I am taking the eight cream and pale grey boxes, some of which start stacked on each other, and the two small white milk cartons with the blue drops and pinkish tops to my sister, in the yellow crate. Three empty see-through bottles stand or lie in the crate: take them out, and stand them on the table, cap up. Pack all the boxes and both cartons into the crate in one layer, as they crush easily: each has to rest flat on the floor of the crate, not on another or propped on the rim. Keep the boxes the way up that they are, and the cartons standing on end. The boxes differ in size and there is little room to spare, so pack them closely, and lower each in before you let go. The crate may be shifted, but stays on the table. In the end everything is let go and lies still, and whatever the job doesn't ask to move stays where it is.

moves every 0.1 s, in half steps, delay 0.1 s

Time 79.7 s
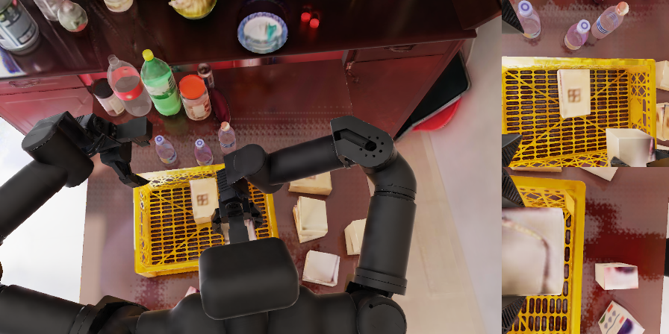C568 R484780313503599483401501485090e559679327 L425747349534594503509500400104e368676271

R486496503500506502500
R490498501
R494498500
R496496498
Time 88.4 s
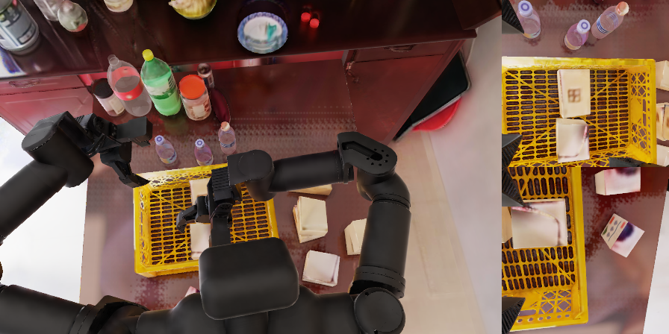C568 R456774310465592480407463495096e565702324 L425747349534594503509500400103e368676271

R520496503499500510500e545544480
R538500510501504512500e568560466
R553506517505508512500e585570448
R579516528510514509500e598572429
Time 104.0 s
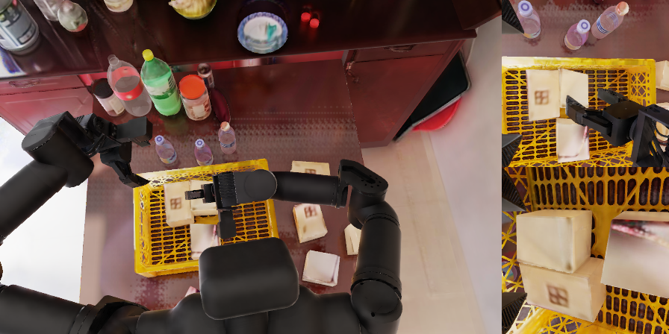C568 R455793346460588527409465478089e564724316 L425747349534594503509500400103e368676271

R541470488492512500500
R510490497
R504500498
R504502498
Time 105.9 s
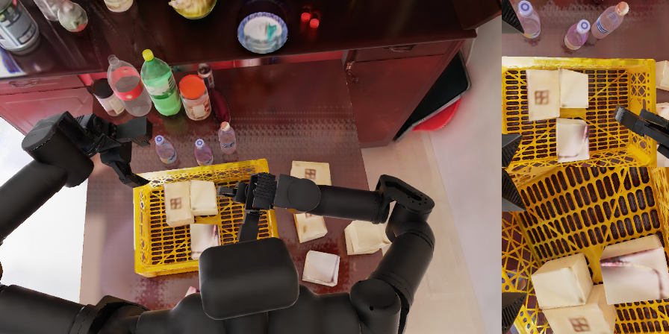C568 R482786339468591525408464512089e587725305 L425747349534594503509500400103e368676271

R559500485490520499500
R573504482490522497500
R545502488494514500500
R545502488494514500500
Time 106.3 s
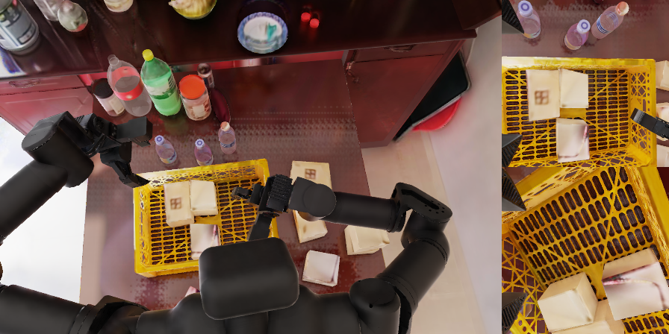C568 R494786336471593523410466527089e596723299 L425747349534594503509500400103e368676271

R559500485490520499500
R573502484488522499500
R545502490494514500500
R545502490494514500500
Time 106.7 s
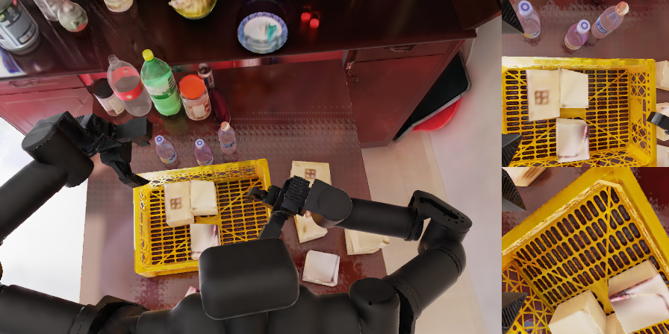C568 R505786334474594520414468540089e604720292 L425747349534594503509500400103e368676271

R559500485492518500500
R575502486490524497500
R545502488494514500500
R545502490494514500500
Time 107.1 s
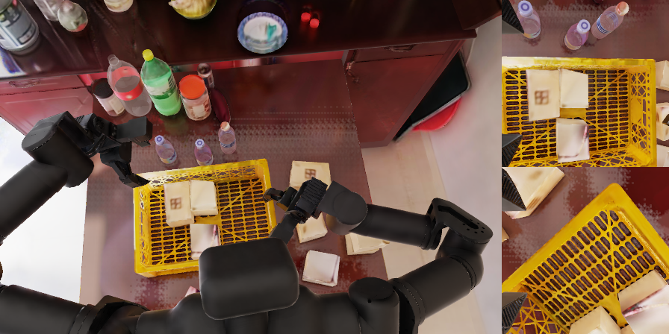C568 R516787331476595518420470552089e610715287 L425747349534594503509500400103e368676271

R561502485490520499500
R573502486490522499500
R547500490494514500500
R549500491494514498500
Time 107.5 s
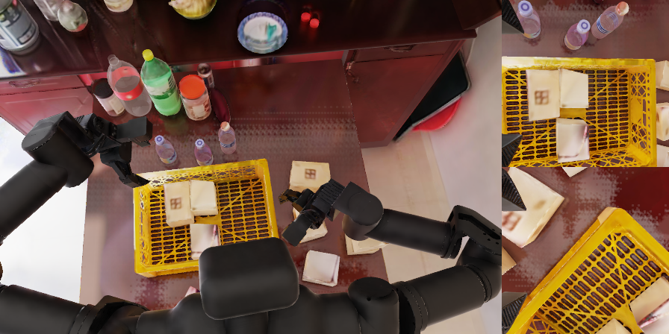C568 R528787328478597515427474564089e617707279 L425747349534594503509500400103e368676271

R559500485492520500500
R575502486490522497500
R547502490494514498500
R546500492496514498500
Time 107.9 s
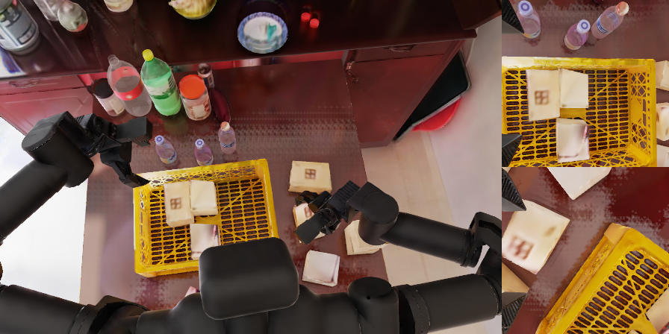C568 R538787325480597511435478573089e621699274 L425747349534594503509500400103e368676271

R559500483492518500500
R577502486490522497500
R548502493494514498500
R550502495494514498500
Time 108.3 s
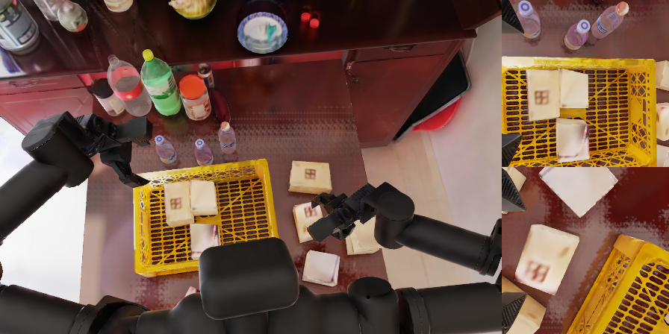C568 R549787322481598508445483582089e623690268 L425747349534594503509500400103e368676271

R561502485490520499500
R579502486490524497500
R548502493494514498500
R550502493494514498500
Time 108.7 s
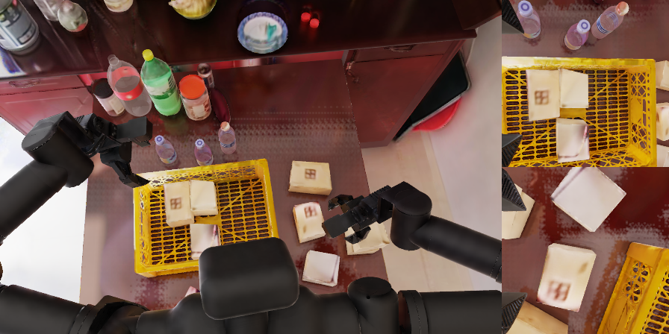C568 R561787319483598504457488589089e624681262 L425747349534594503509500400103e368676271

R561502485490520499500
R575502488490522497500
R550502493494514498500e497468488
R542502494496512498500e496472494
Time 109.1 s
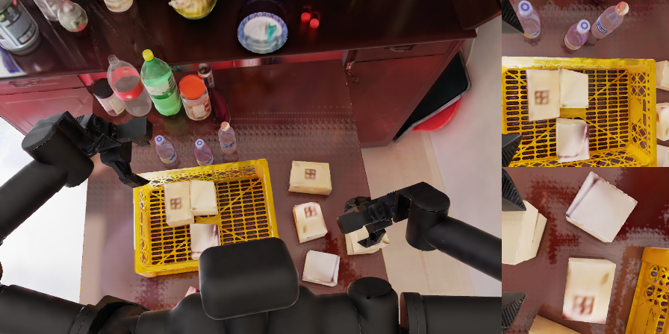C568 R572788316483599501468494595089e624675258 L425747349534594503509500400103e368676271

R539502490494512500500
R538502492494510498500
R532502494496508498500
R524502493496508500500
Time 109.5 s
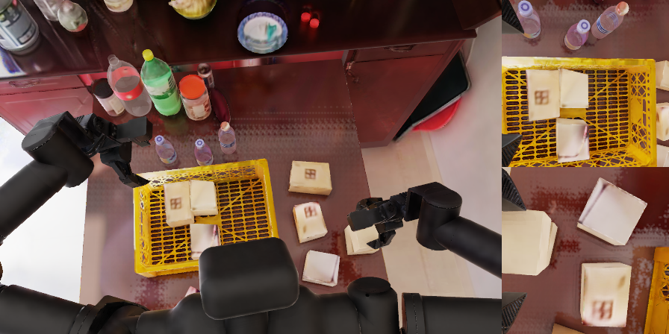C568 R578788315483599499474497596089e624672257 L425747349534594503509500400103e368676271

R522502495498506500500
R518502497498504500500
R516500497498506500500
R514500497
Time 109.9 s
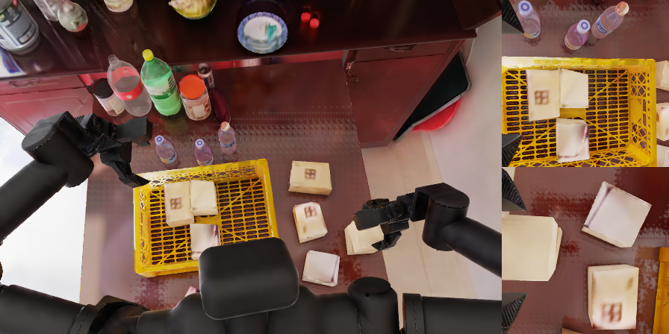C568 R581788314483598497478499597089e624670256 L425747349534594503509500400103e368676271

R514502499498504498500
R514502499
R510500499
R506500498
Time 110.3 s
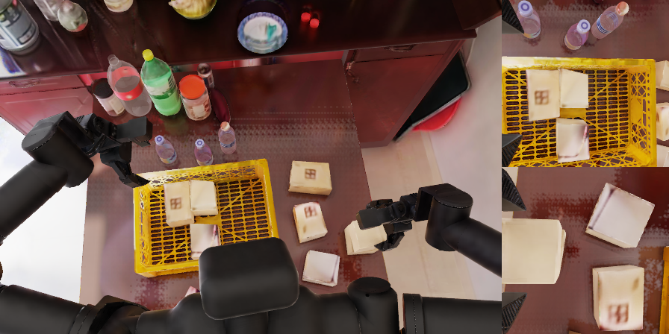C568 R583788313483599497480500598089e623670255 L425747349534594503509500400103e368676271

hold
hold
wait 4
R502520502500502500514
R502536502500504500514
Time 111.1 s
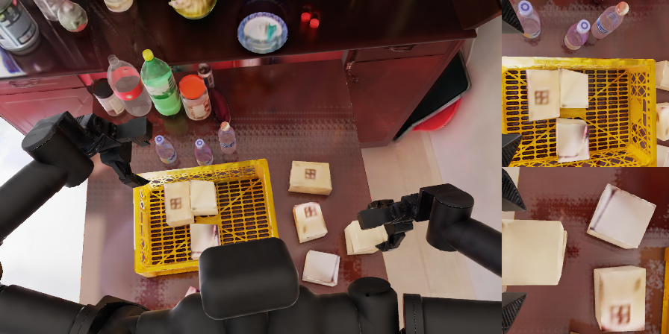C568 R584788314483599497480500598090e623670255 L425747349534594503509500400103e368676271

R500540498498502500511
R500524498498500500505
R500520498
R500522500
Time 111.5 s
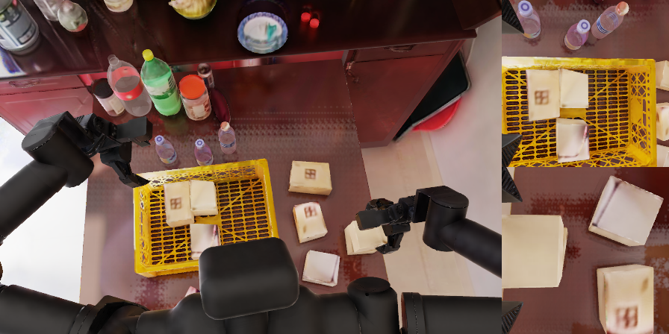C568 R584795314483599497482500598102e624674258 L425747349534594503509500400103e368676271

R498522498
R500516498
R500514498
R498514498
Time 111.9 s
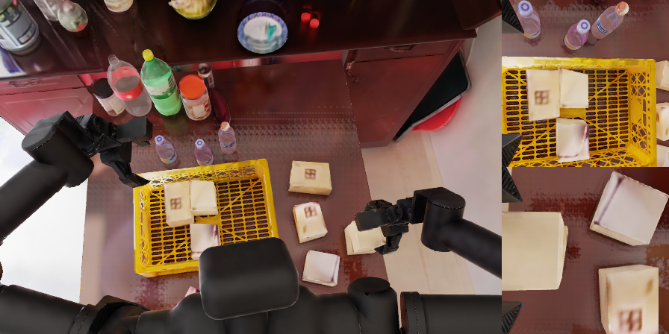C568 R585798314483599497482500598102e624676259 L425747349534594503509500400103e368676271

R498514498
R500514498
R500512498
R498506498
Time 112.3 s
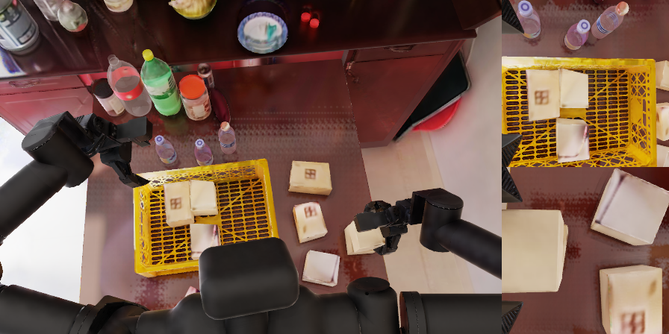C568 R585800314483599497482500598102e624677260 L425747349534594503509500400103e368676271

hold
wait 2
R498502500500500500494
R498502500500500500494
R498502500500500500487
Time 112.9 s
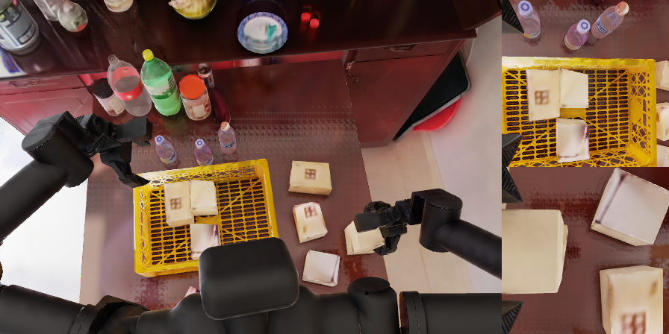C568 R585800314483599497482500598099e624678260 L425747349534594503509500400103e368676271

R498500500500500500487
R498500500500500500487
R498500500500498502487
R498500500500498502487
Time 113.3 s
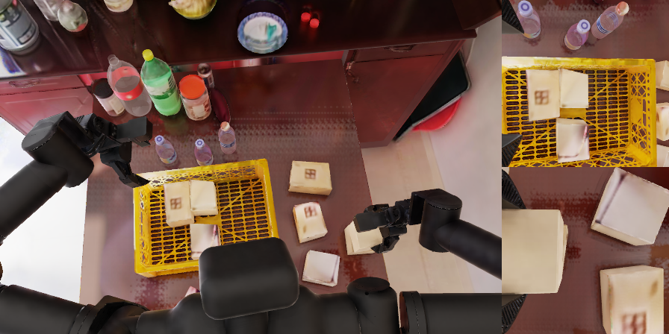C568 R584800314483599497482500598087e624678260 L425747349534594503509500400103e368676271

R500500500500500500494
R500500500500500500494
R500460500500500500494
R500420500500500500504
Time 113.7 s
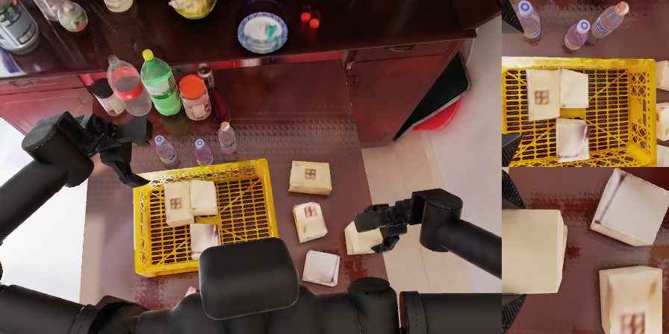C568 R584799313483598496482501598087e624676259 L425747349534594503509500400103e368676271

R502398508
R500398508
R500398508
R499398510
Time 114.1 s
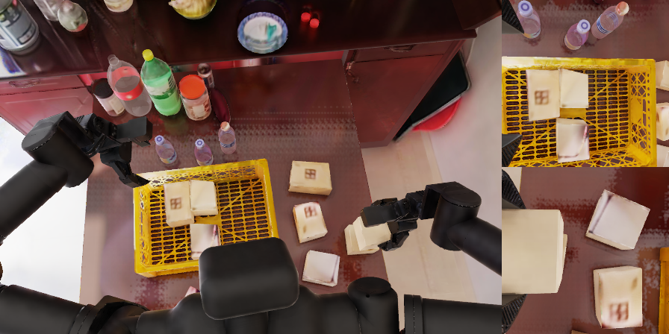C568 R584781312483598495482502598087e622665252 L425747349534594503509500400103e368676271

R501400510
R502400508
R502438508
R502478508
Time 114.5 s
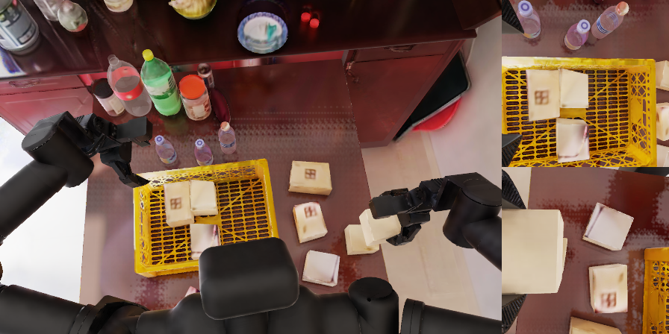C568 R585761313483598496482500598087e619657244 L425747349534594503509500400103e368676271

R498496502
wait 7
R496502502e502502500
R486506505500498504500e506514504
R467514510501494510500e513530513
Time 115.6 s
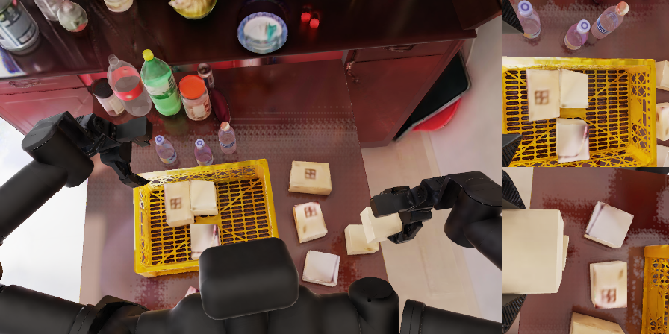C568 R583761314482598496481500598087e620659244 L425747349534594503509500400103e368676271

R451522517501492516500e519546521
R435526523501488520500e522560531
R419526524501484520500e522570541
R403526525501480522500e517578553
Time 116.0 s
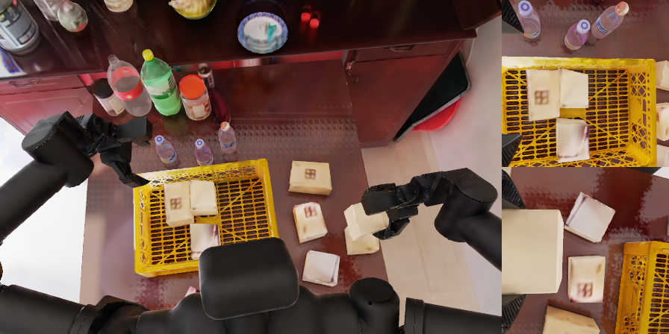C568 R573765317472596495474497597087e622667249 L425747349534594503509500400103e368676271

R386526528503474524500e512584567
R374522525503470524500e504586580
R363518519501466524500e491584592
R357512514503462520500e479578603
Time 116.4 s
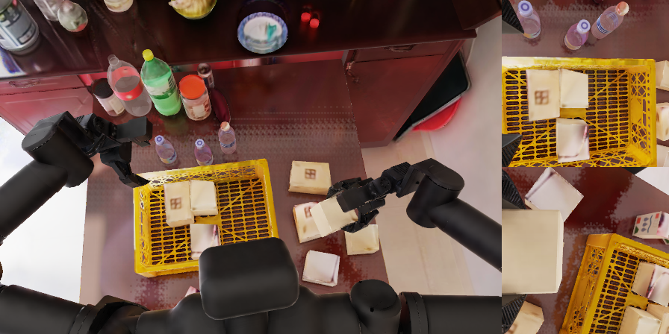C568 R546770322456589488455490589087e623685266 L425747349534594503509500400103e368676271

R355508506503458516500e464566612
R354504494503454514500e450556620
R359502487506450508500e435542623
R369502481510448503500e423526622
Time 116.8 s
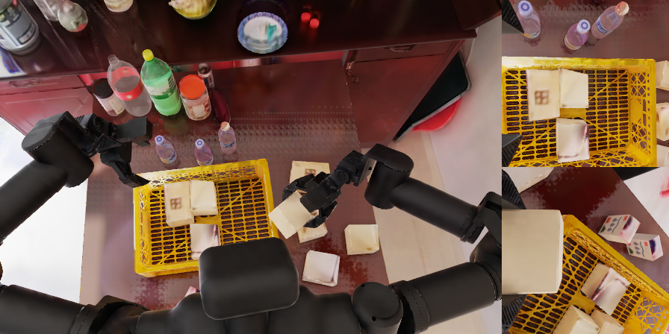C568 R517772322454586476430483569087e614697289 L425747349534594503509500400103e368676271

R381504474510448499500e412510616
R398506469512448495500e404496607
R411508469515448491500e399484597
R429512470517450487500e395474585
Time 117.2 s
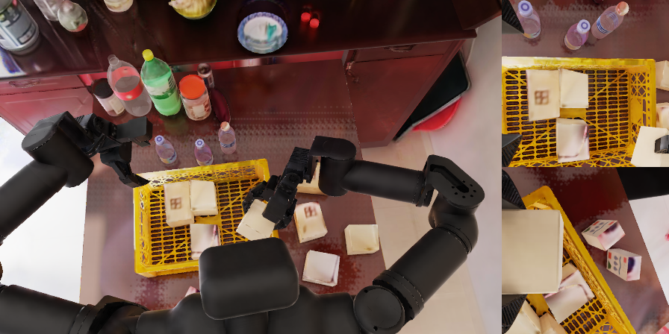C568 R495773315468589468409481537087e596698310 L425747349534594503509500400103e368676271

R445516475519454485500e396466571
R459518480519458483500e399462557
R471518488519462481500e405460545
R480516493517466483500e414462534
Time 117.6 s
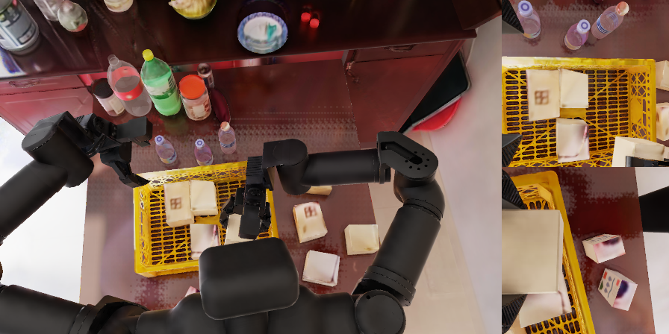C568 R486776311488596473401489506087e577691322 L425747349534594503509500400103e368676271

R488516497517472485500e427466522
R494514502515478487500e441470515
R498510502511486489500e455478510
R500506504506492494500e474488505
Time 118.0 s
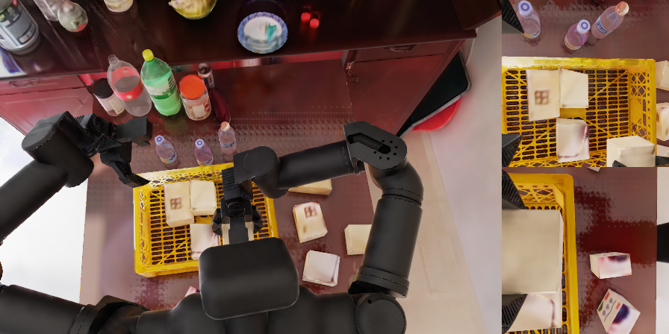C568 R484779310501598481401499489087e565686326 L425747349534594503509500400103e368676271

R500504504e490496501
R500502504
hold
hold
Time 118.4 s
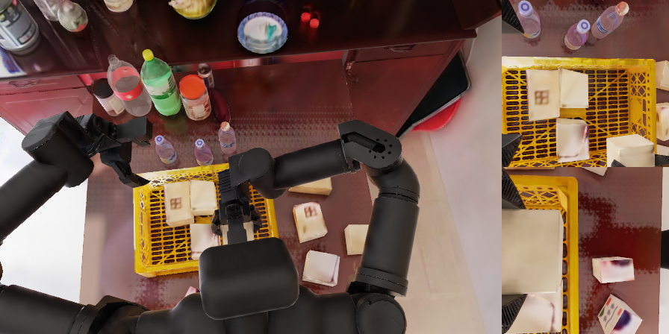C568 R484779311502598483401500488087e562686327 L425747349534594503509500400103e368676271

hold
R498532498
R498562494
R503576486
R503550490
R502548492
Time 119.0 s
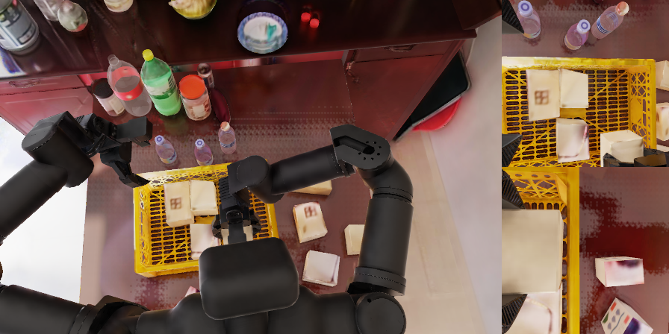C568 R484790310502598483401500487087e560691327 L425747349534594503509500400103e368676271

R500562496
R505572490
R504550492
R502540494e496538494
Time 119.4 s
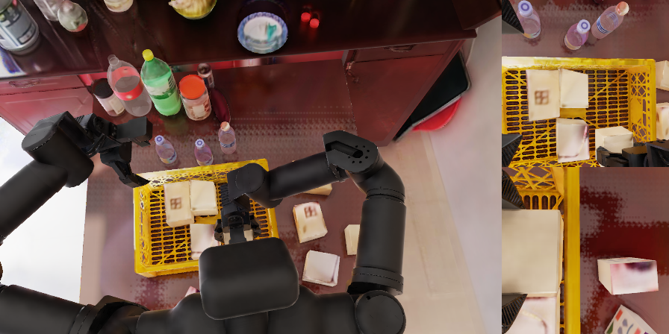C568 R484802310502599483401500488087e558697327 L425747349534594503509500400103e368676271

R500540496e498540494
R498536492
R498528494
R500524496
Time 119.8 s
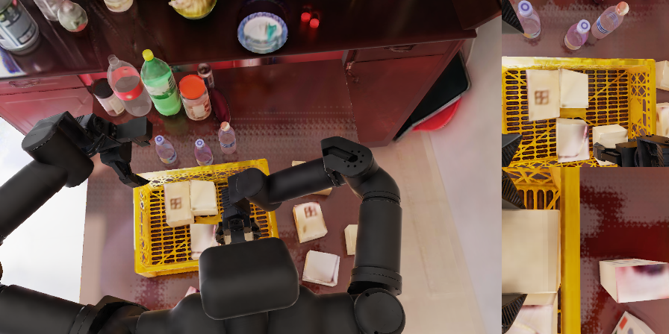C568 R484809310502599483401500488087e557702326 L425747349534594503509500400103e368676271

R502520496
R500516496e502524494
R500514496e504526492
R498512496
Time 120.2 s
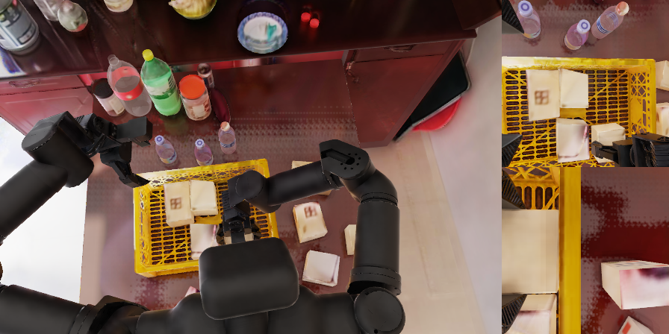C568 R484812309502599483401500487087e556705325 L425747349534594503509500400103e368676271

R500512498
R500512500
R500510496
R500504496
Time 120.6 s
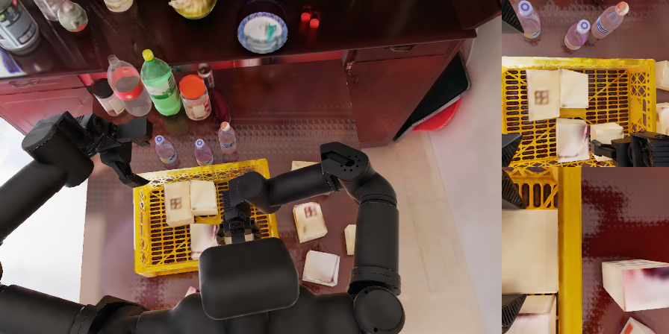C568 R484814310502599483401500488087e557707324 L425747349534594503509500400103e368676271

Re502512496
Re502512496
hold
hold
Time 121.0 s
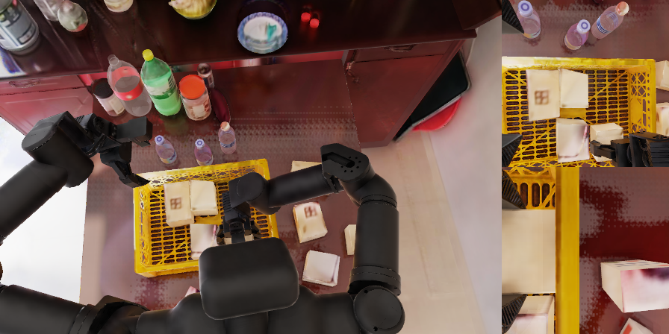C568 R484814309502598483401500487087e557708324 L425747349534594503509500400103e368676271

hold
hold
R500500500500500500514
R500500500500500500506
hold
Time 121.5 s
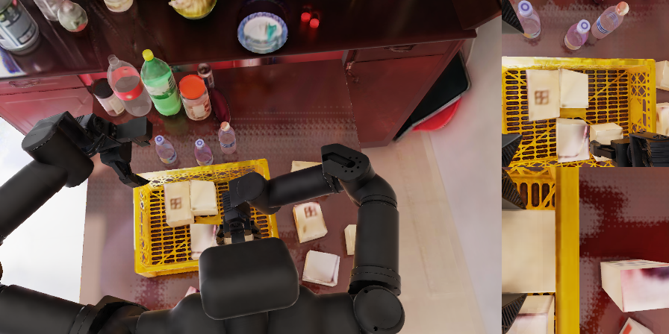C568 R484814309502598483401500487093e558708324 L425747349534594503509500400103e368676271

hold
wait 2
R496496506499504514500
R493488512496506530500
R493486512494506536500
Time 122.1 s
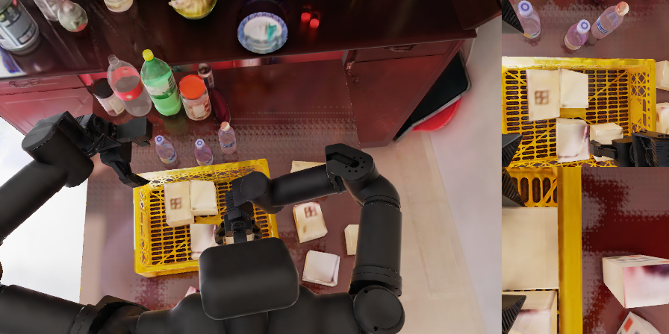C568 R483813310490598482401488489093e563708323 L425747349534594503509500400103e368676271

R491486510494508536500
R482488501496508532500
R472490499497506528500
R462492492497502516500
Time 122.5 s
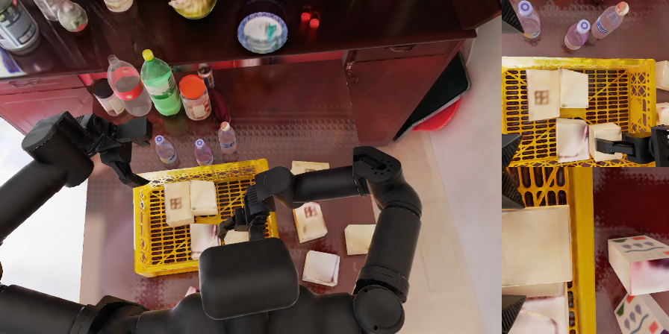C568 R479811312467592480407465495093e572709321 L425747349534594503509500400103e368676271

R464498494
R454498492
R454496494
R454496492
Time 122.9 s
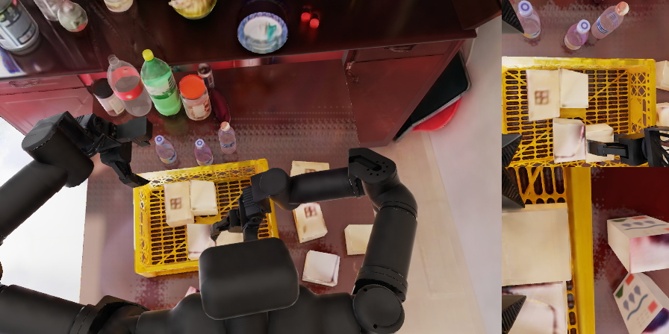C568 R473811311466592480407464495093e570711321 L425747349534594503509500400103e368676271

R454496492
R452496491
R452496491
R454498492
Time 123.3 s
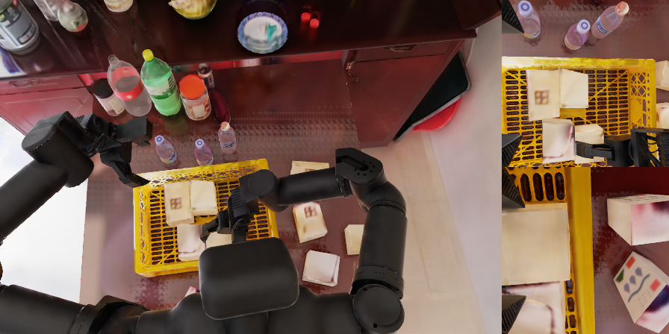C568 R464811310466592480407464495093e562713322 L425747349534594503509500400103e368676271

R454498492
R454496494
R452496491
R468496494
